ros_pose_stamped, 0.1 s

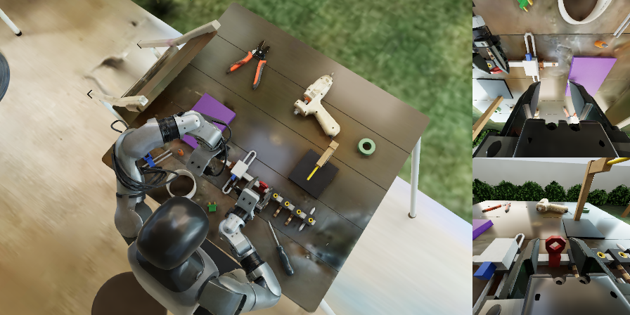R 313 -37 56, 98 3 -18, 3 -100 1, 46. L 291 118 137, 9 1 -100, -2 100 1, 47. Camera 51 -151 1237, 23 19 -96, 61 -79 -1
right_pose: {position: {x: 0.3131, y: -0.0373, z: 0.0563}, orientation: {x: -0.767, y: -0.013, z: -0.642, w: 0.007}}
right_gripper: {position: 0.0458}
left_pose: {position: {x: 0.2909, y: 0.1178, z: 0.1375}, orientation: {x: -0.012, y: 0.999, z: 0.006, w: 0.047}}
left_gripper: {position: 0.0468}

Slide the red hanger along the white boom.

right_pose: {position: {x: 0.2940, y: -0.0426, z: 0.0663}, orientation: {x: -0.768, y: -0.047, z: -0.638, w: 0.021}}
right_gripper: {position: 0.0459}
left_pose: {position: {x: 0.2909, y: 0.1178, z: 0.1376}, orientation: {x: -0.012, y: 0.999, z: 0.006, w: 0.047}}
left_gripper: {position: 0.0457}
